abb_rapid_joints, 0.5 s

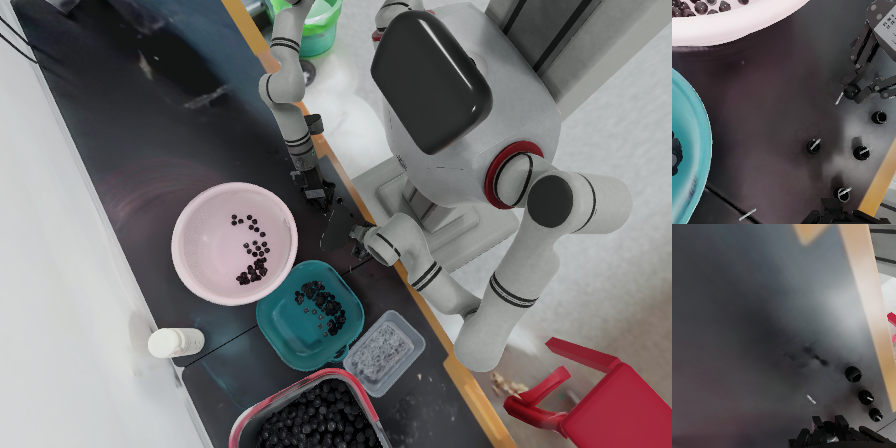R joints 19 89 -135 -100 -112 -50 -17, 220 -61 42, 4 57 -82, -84 46 28, 15. L joints -33 -103 139 108 134 80 -200, 184 58 39, -2 -24 -97, -81 -57 16, 0. Camera 346 219 1046, -13 -22 -97, -86 50 0
T_ROB_R: MoveAbsJ [18.7,89.0,-135.1,-99.7,-111.7,-49.5,-17.2], vmax, fine, tool0;
T_ROB_R: g_MoveTo 14.9;
T_ROB_L: MoveAbsJ [-32.8,-102.6,139.1,108.0,133.8,79.6,-200.2], vmax, fine, tool0;
T_ROB_L: g_MoveTo 0.2;

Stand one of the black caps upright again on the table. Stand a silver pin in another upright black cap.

T_ROB_R: MoveAbsJ [13.5,88.1,-130.6,-95.3,-101.3,-49.6,-11.8], vmax, fine, tool0;
T_ROB_R: g_MoveTo 8.9;
T_ROB_L: MoveAbsJ [-27.7,-97.6,137.0,107.1,125.5,68.3,-185.7], vmax, fine, tool0;
T_ROB_L: g_MoveTo 0.0;
